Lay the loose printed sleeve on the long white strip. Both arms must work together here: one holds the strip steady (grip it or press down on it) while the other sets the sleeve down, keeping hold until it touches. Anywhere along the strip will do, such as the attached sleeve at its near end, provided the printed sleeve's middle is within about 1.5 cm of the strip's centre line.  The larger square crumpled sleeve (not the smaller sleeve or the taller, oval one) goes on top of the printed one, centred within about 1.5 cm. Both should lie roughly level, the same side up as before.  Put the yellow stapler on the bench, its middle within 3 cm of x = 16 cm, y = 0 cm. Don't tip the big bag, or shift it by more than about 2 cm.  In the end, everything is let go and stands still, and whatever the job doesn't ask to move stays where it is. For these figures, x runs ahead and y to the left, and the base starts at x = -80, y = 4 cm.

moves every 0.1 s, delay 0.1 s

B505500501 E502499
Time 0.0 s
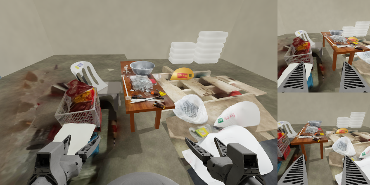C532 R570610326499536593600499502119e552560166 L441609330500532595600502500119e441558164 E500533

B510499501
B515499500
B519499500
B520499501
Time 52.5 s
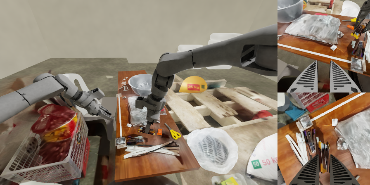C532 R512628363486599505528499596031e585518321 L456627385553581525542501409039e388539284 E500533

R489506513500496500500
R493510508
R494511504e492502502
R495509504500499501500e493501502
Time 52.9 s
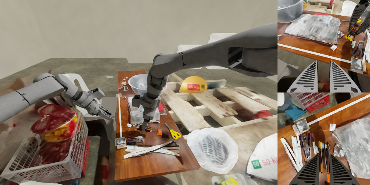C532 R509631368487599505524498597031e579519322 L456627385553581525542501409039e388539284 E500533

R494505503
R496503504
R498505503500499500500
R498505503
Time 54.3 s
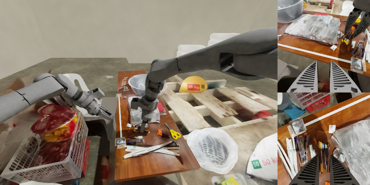C532 R506637370485599505523499597031e575521323 L456627385553581525542501409039e388539284 E500533

R501506500
R501506501
R501506501
R500505501
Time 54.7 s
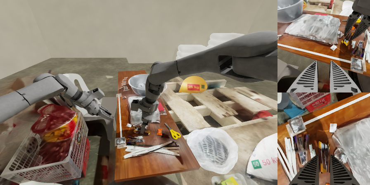C532 R507639370485599504523499597031e576523323 L456627385553581525542501409039e388539284 E500533

R500505501
R500505501
R500503501
hold
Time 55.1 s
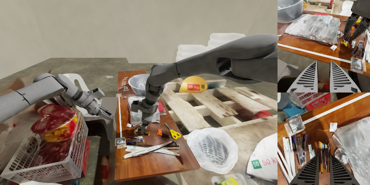C532 R507641370485599504523499597031e575524323 L456627385553581525542501409039e388539284 E500533

hold
hold
R500501501500499500514
R500501501500499500511
R500501500500500500506
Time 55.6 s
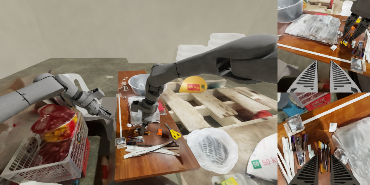C532 R507641370485599505522499598038e575524323 L456627385553581525542501409039e388539284 E500533

hold
hold
hold
R500493499
R500486499
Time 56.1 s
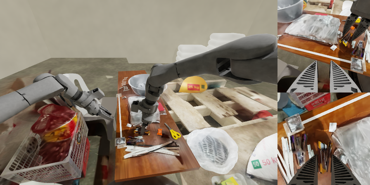C532 R507641370486599505522499598041e575523323 L456627385553581525542501409039e388539284 E500533

R501469500
R502456500
R508451499
R514453496
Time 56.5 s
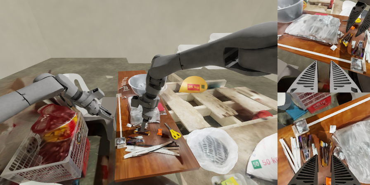C532 R507629369486599504522499598041e578517322 L456627385553581525542501409039e388539284 E500533

R517454495
R518453494
R510470498
R503487502
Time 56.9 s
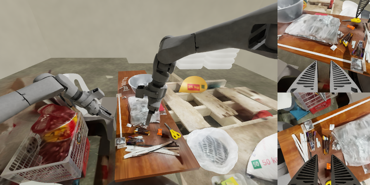C532 R514613366486599504522499598041e584506320 L456627385553581525542501409039e388539284 E500533

R500497500
R500498500
R500498500
R500498500
R500498500
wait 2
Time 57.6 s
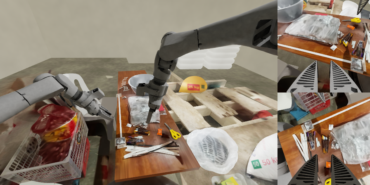C532 R514611366486599505522499598041e585505319 L456627385553581525542501409039e388539284 E500533

hold
hold
hold
hold
